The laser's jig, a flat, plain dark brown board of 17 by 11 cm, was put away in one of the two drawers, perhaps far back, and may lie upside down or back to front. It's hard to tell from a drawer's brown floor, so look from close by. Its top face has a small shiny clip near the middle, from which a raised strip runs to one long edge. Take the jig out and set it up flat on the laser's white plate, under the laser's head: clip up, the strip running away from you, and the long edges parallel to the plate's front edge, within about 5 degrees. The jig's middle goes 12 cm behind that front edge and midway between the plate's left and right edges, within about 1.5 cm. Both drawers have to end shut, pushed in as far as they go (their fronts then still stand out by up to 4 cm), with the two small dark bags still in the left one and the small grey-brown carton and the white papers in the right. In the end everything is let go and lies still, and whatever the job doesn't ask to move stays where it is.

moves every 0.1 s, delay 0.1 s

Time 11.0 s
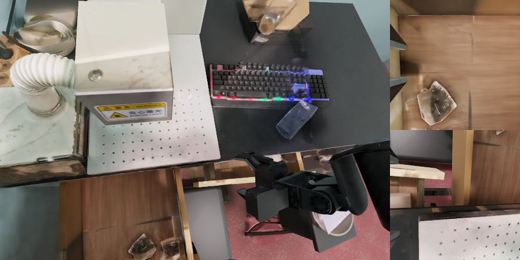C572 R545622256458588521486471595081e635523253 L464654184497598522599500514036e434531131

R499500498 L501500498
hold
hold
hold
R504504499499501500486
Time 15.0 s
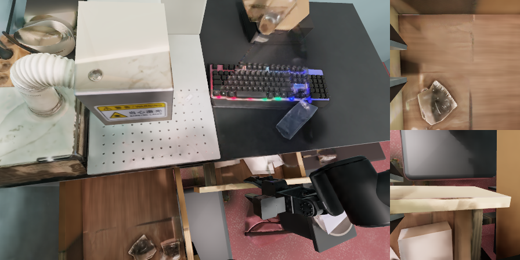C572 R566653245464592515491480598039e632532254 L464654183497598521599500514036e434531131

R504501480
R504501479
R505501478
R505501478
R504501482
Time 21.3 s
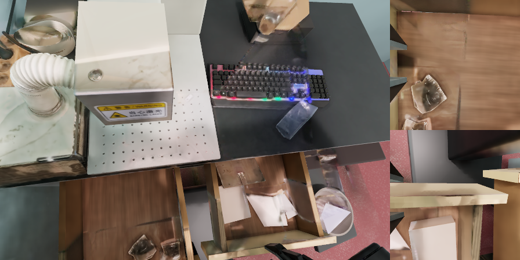C572 R576645200468592521491475597039e634543242 L464647189505598518597491521036e432529131

R498491510505501500500 L500492512500497497504
R498494513506501501500 L503495514500497497500
R499496515506501500500 L506496516500496496500
R499497515506501500500 L506496518500496496500
R497497516507501500500 L505496517500496496500
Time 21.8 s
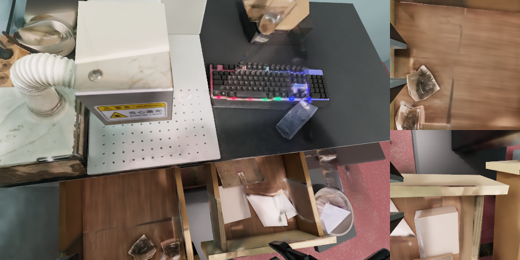C572 R577643204470591528492468594039e636541241 L467644194512598516595484527039e433531131

R498496515507501500500 L505496518500496496500
R497496512505501500500 L503497515500496497500
R498498513505501500509 L504498516501496497500
R497499514505501501509 L506499515501496497500
R498499515506501500507 L507498516500496496500
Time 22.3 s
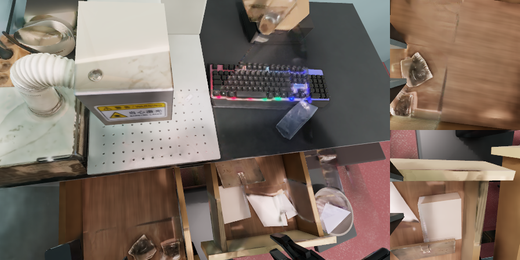C572 R578642209471589536492460591046e636541240 L471643200518597516592478533039e436537132

R499499516506501500500 L507498515500496496500
R498499514506501500500 L506498517501496496500
R499499515506501500500 L507498516500496496500
R499500514506501500500 L506499515500496497500
R499501515506501500500 L506499516500496496500
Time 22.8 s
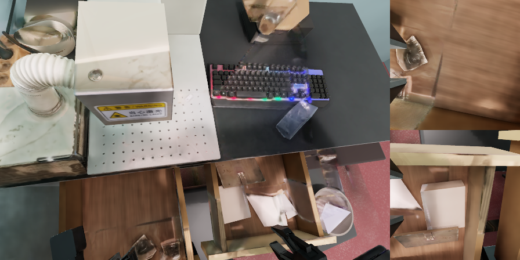C572 R579641215474585545493452587048e636542240 L476642206525596516587471539039e439543133

R498503514506501500500 L507499515500496496500e499515506
R497503515506501500500 L506499516500496497500e497514507
R497504515506500500500 L509499514500497496500
R497504515506500500500 L509499515500497495500
R497504515506501500500 L508499514500496495500
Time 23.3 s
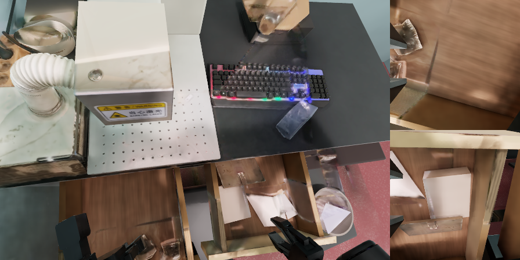C572 R579643221476581553493444583048e635544240 L481641211532594516582465545039e439550136

R497503515506501500500 L507499515500496496500
R497504514506501500500e499506496 L507499514499496497500e498513507
R497505514506501500500e499506495 L508498515500496496500e495513508
R498505514506501500500 L509498514500497495500
R498506515506501500500 L508498514500497496500
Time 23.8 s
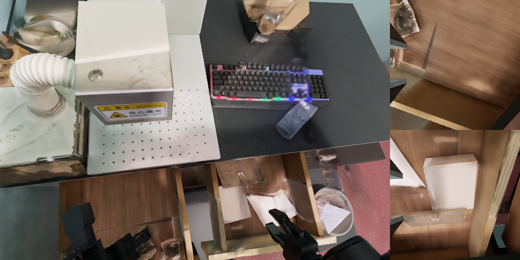C572 R580646227478577560493437577048e633548239 L485640217538591516576459551039e440556139

R497506515506501500500 L509499515500496496500
R496505515506501500500 L510498515499496495500
R496505515506501500500e499506494 L509498515499496496500e496511509
R497506516506501500500e499506492 L504499511501498498500e491506506
R499506515506501499500 L501500504
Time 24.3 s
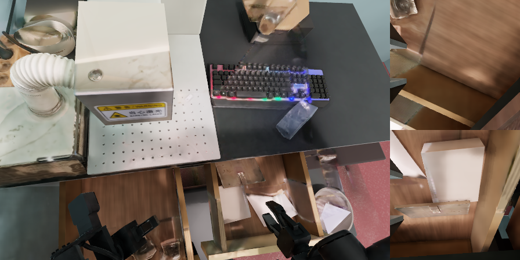C572 R580649232480571567493431572048e632552238 L489639223543588518570455556039e441560141

R498506516507501499500
R497505516507501500500
R497505515506501500500
R497505514506501500500e499506492
R496504513505500500500e500504490 Le493499502
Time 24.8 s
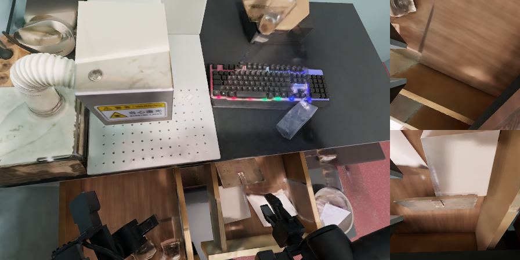C572 R580652239482564574492424564048e630555237 L489639223543588518570455555039e439560142

R499503509504501500500 Le493499502
R498502510504501500500
R497503510504501501500
R497502511504501501500
R497502509504501500500
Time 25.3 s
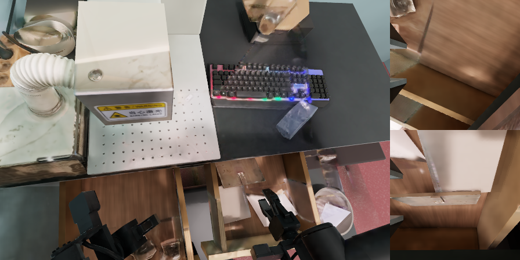C572 R580654242484561578491421560048e629557235 L489639223543588518570455555039e438560142

R496501509503500500500e500503493
R497502508503500501500e501502493
R499501507503501501500
R497501508503501501500
R496501508503501501500
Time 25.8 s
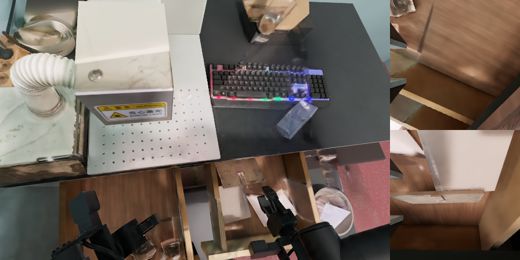C572 R580655244485558580491419557048e629559233 L489639223543588518570455555039e438560142

R497501508503501500500
R497501508
R497501508503500501500
R497501508504500501500
R497500509504500501500
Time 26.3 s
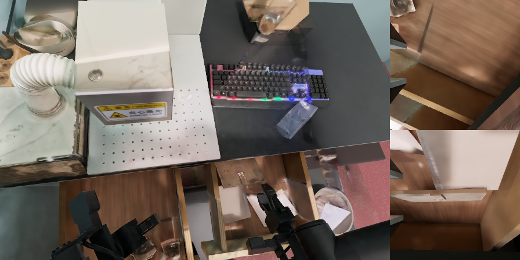C572 R581656246485555582490417554048e628560233 L489639223543588518570455555039e438560142

R497500508
R497500506
R496499505
R496498505
R496498505
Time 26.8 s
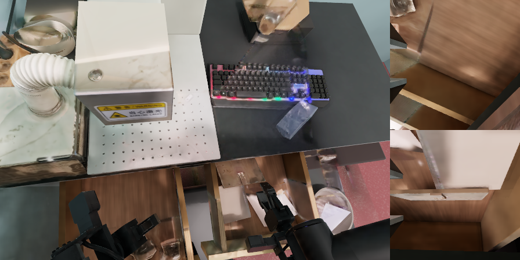C572 R581657247486554583490416553048e627561233 L489639223543588518570455555039e438560142

R496498505
R496499504
R497499503
R499499502
hold
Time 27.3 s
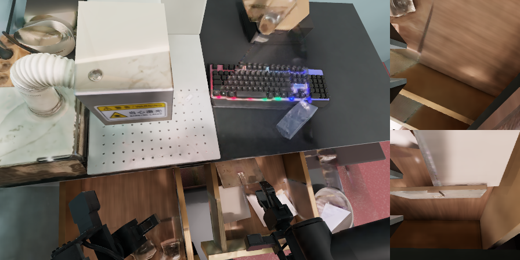C572 R580657248485553583491415553048e627561234 L489639223543588518570455555039e438560142

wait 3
R499503505
R498507509
R498508512501501500500
R499508512
R499509512
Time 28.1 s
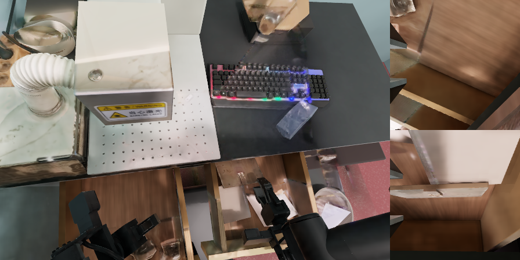C572 R579659252486553584492415552048e626562235 L489639223543588518570455555039e438560142

R499509512501500499500
R498508512501500500495
R498509512
R499508512501500500500
R499505508501500500460
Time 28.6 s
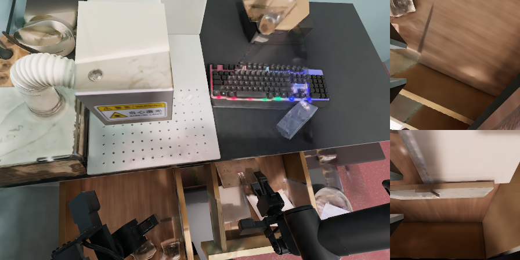C572 R578663258486552584492415551043e624564236 L489639223543588518570455555039e438560142

R500502503501500500460
R500501500500499499469
R500500500500499499489
R500501499499500500494
R500501498499500500494
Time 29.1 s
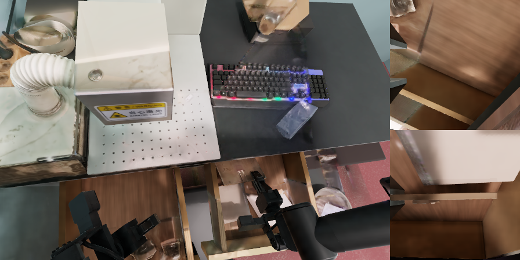C572 R578663259485551585492414550007e623564237 L489639223543588518570455555039e438560142

R500501498499500500494
R502497494
R503493490
R504489489501499500494
R504488490e508494491
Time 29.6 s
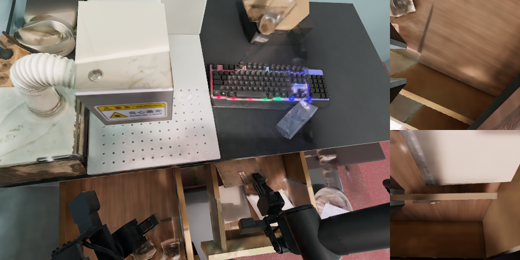C572 R579661257485552584492414551007e625563236 L489639223543588518570455555039e438560142

R505488490e508494491
R504493493
R501491495502499500494
R501488493502498500494
R503487490502498500494
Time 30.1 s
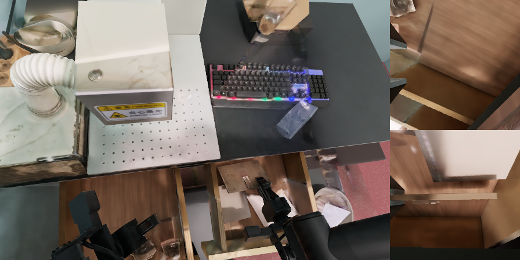C572 R580657253484550585491414550007e627560233 L489639223543588518570455555039e438560142

R503487490502498500494
R502487491501498500494
R502489493501498501494
R501489494502497501494
R500487493503495501494
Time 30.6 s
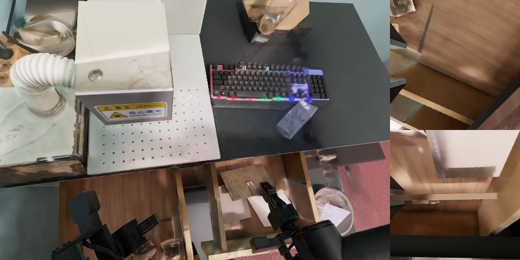C572 R581651249480549585490413548007e630557232 L489639223543588518570455555039e438560142

R500485493503495500494
R500485494503495500494
R499485495504495501494
R500485495504495501494
R500486495503495501494
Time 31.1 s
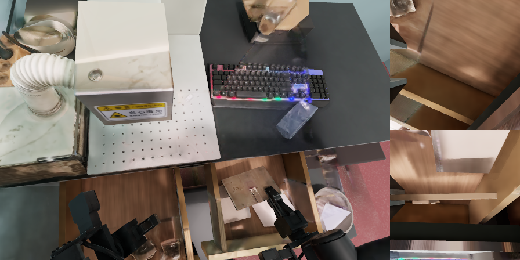C572 R580645245472545585487410542007e632554231 L489639223543588518570455555039e438560142

R499485496503495501494
R498485496503495501494
R497484497502494501494
R497484497502494501494
R498484497503494501494
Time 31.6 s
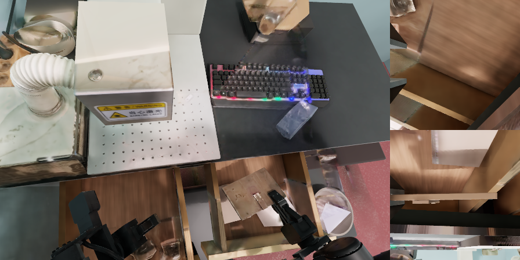C572 R579638242462541583484409538007e635549231 L489639223543588518570455555039e438560142

R498485497503494501494
R499489498502496500494
R497489500501496500494
R494486502501495501494
R495484503501494501494
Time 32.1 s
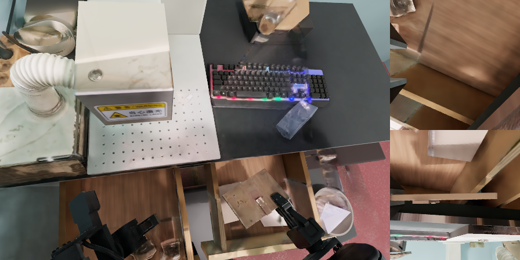C572 R577632241454539580482408535007e637543231 L489639223543588518570455555039e438560142

R495485502501494502494
R495485502501494502494
R494485502501494501494
R497489503502497501494
R497490503502496501494
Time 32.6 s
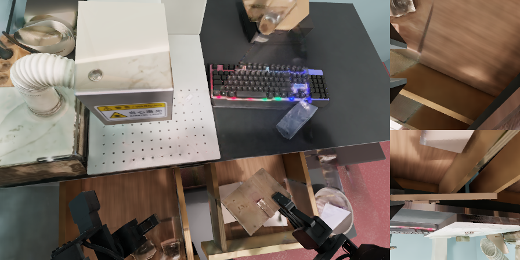C572 R575626241446538575480408533007e640535229 L489639223543588518570455555039e438560142

R494488503501494501494
R494485503501493501494
R493484504501493502494
R494485504501493502494
R496490504502496501494
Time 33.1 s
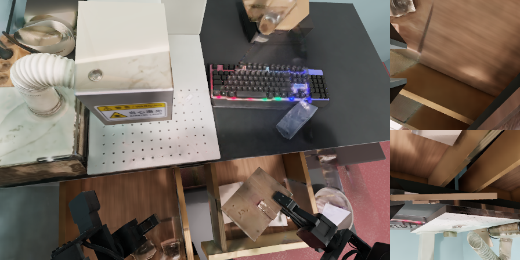C572 R571620241436537567478407530007e642527227 L489639223543588518570455555039e438560142

R494491506502494501494
R489490506501490502494
R490489509502489503494
R493492508502492502494
R493495508502492501494
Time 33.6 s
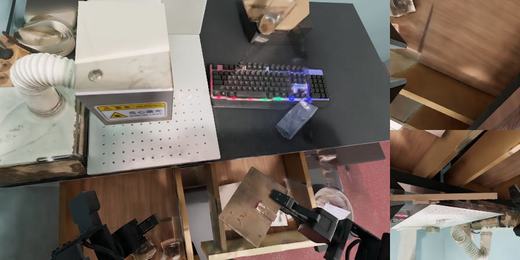C572 R567616243426535557477406527007e643521224 L489639223543588518570455555039e438560142

R489496508502489502494
R488497510502488503494
R489497510502487502494
R488496510503487502494
R489496511503488503494
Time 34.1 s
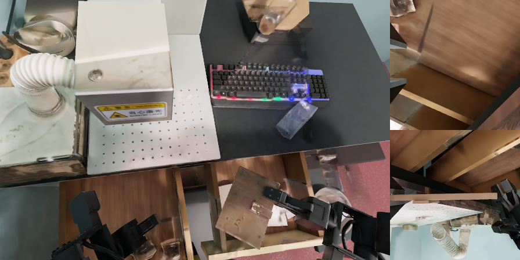C572 R560615245414531540475405521007e643519224 L489639223543588518570455555039e437560142

R488497510502488503494 L505498503502499496500
R489498509502488502494 L510495506504499491500
R489497509502488502494 L510495506504499490500e493499502
R492497508502492502494 L506498504503499494500
R492497508502492502494 L507498505503499494500
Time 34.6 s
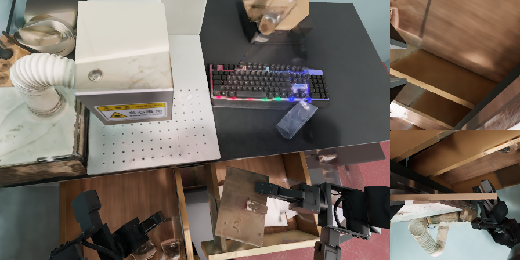C572 R555614248407528523475404515007e643522228 L493637226553581524563443553039e436560143

R490498506501490502494 L510496506504499491500
R488497509502488502494 L511495507505499490500
R491497508502492502494 L507497505503499493500
R492497508502492502494 L507498505503499493500
R490498506501489502494 L509496507505499491500
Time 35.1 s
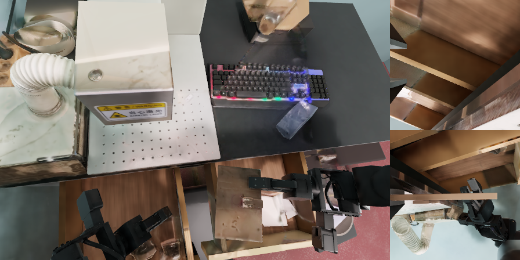C572 R550614250403525507476404511007e641525232 L498634230565570531552430550039e436561143

R488497510501488503494 L510496507505499491500
R492498508501492502494 L507498504503499494500
R492498508502492502494 L508497504503499493500
R490498507501489502494 L511494506505499490500
R487496510502488503494 L512493506505499489500
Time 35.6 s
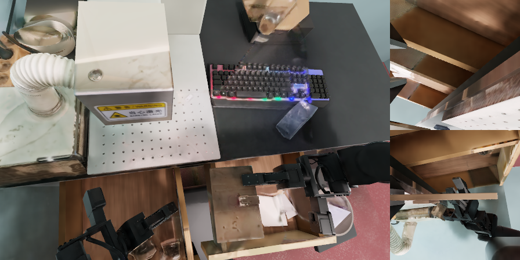C572 R545613252403522488477403507007e639530239 L503632233574556538539419544039e436563145

R492497508502493502494 L507497503503499493500
R492497507501492502494 L507496504504499493500
R490497506500489503494 L509493505505499491500
R486496510502488504494 L510492505506500490500
R487497510502487503494 L510491504508501491500
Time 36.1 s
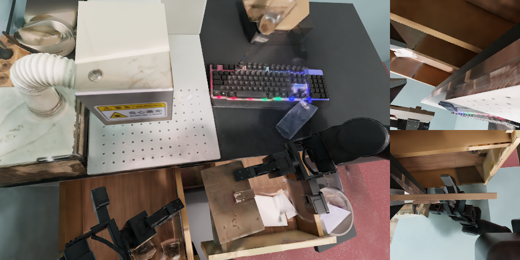C572 R540612254406518471480402502007e634535249 L507628236581539543524410537039e436565146

R487497510501487503494 L509491504509502492500
R487497510501488503494 L508491503509502493500
R488497509501488502494 L507491502509502494500
R489497508501489502494 L507491501508502494500
R489497508501490503494 L506492501508502494500
